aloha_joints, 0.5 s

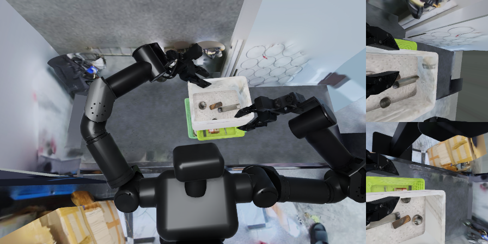R joints 43 -81 -74 -140 -50 43 80, 278 -218 344, -1 61 -79, 100 6 3, 46. L joints 54 157 61 -85 97 25 -40, 498 -97 341, -1 -74 -67, -100 -4 7, 46. Camera -7 31 1212, 32 0 -95, -4 -100 -1
[0.947, 2.735, 1.069, -1.483, 1.693, 0.433, -0.697, 0.45, 0.758, -1.413, -1.299, -2.443, -0.878, 0.745, 1.401, 0.44]

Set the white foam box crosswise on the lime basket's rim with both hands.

[0.872, 2.598, 1.109, -1.647, 1.697, 0.492, -0.667, 0.45, 0.722, -1.294, -1.395, -2.478, -0.836, 0.767, 1.562, 0.45]
